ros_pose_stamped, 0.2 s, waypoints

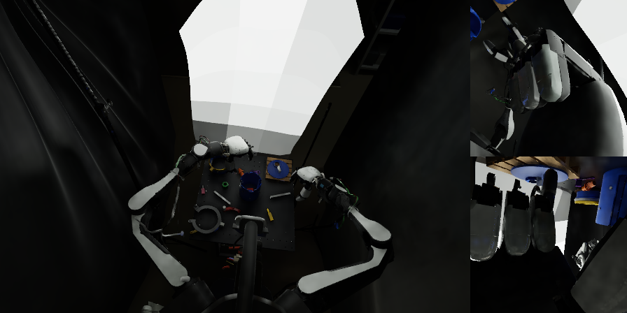R 500 -224 52, -22 71 -67, -95 -30 -1, 82, tips 34 126 70, 39 18 78, 22 74 4, 36 74 -10, 49 73 -28. L 518 46 192, -27 -47 -84, 75 -65 12, 74, tips 23 -119 86, 20 -20 89, 23 -73 23, 40 -70 12, 57 -68 2. Camera -108 38 1168, 56 4 -83, 11 -99 3
right_pose: {position: {x: 0.4995, y: -0.2242, z: 0.0520}, orientation: {x: -0.736, y: 0.540, z: 0.326, w: 0.244}}
right_gripper: {position: 0.0822}
right_thumb: {thumb_x: 0.0340, thumb_y: 0.1264, thumb_z: 0.0701}
right_index: {index_x: 0.0385, index_y: 0.0180, index_z: 0.0785}
right_middle: {middle_x: 0.0222, middle_y: 0.0741, middle_z: 0.0040}
right_ring: {ring_x: 0.0363, ring_y: 0.0735, ring_z: -0.0105}
right_little: {little_x: 0.0487, little_y: 0.0729, little_z: -0.0279}
left_pose: {position: {x: 0.5176, y: 0.0459, z: 0.1918}, orientation: {x: 0.881, y: 0.381, z: -0.226, w: 0.168}}
left_gripper: {position: 0.0737}
left_thumb: {thumb_x: 0.0227, thumb_y: -0.1194, thumb_z: 0.0858}
left_index: {index_x: 0.0199, index_y: -0.0200, index_z: 0.0888}
left_middle: {middle_x: 0.0233, middle_y: -0.0727, middle_z: 0.0228}
left_ring: {ring_x: 0.0395, ring_y: -0.0701, ring_z: 0.0125}
left_little: {little_x: 0.0567, little_y: -0.0676, little_z: 0.0020}

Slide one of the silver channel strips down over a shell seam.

right_pose: {position: {x: 0.4945, y: -0.2107, z: 0.0401}, orientation: {x: -0.735, y: 0.534, z: 0.338, w: 0.245}}
right_gripper: {position: 0.0885}
right_thumb: {thumb_x: 0.0340, thumb_y: 0.1263, thumb_z: 0.0702}
right_index: {index_x: 0.0387, index_y: 0.0189, index_z: 0.0784}
left_pose: {position: {x: 0.5186, y: 0.0449, z: 0.1917}, orientation: {x: 0.883, y: 0.378, z: -0.228, w: 0.163}}
left_gripper: {position: 0.0703}
left_thumb: {thumb_x: 0.0226, thumb_y: -0.1196, thumb_z: 0.0858}
left_index: {index_x: 0.0199, index_y: -0.0199, index_z: 0.0888}
